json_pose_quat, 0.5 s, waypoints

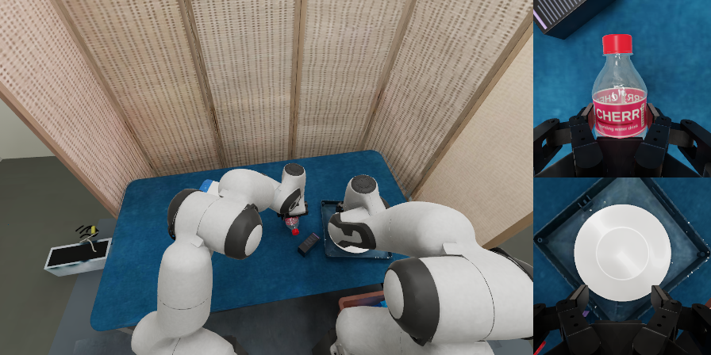R 400 -300 162, 14 -15 -98, -73 -68 0, 72. L 505 -79 60, 0 0 -100, -11 99 0, 56. Camera -86 32 1099, 62 -1 -79, -6 -100 -3
{"right": {"position": [0.400, -0.300, 0.162], "rotation": [0.040, 0.913, -0.395, 0.095], "gripper": 0.072}, "left": {"position": [0.505, -0.079, 0.060], "rotation": [0.001, -0.055, 0.998, -0.001], "gripper": 0.056}}

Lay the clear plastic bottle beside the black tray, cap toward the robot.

{"right": {"gripper": 0.071}, "left": {"position": [0.514, -0.083, 0.026], "rotation": [0.004, -0.050, 0.999, 0.002], "gripper": 0.080}}
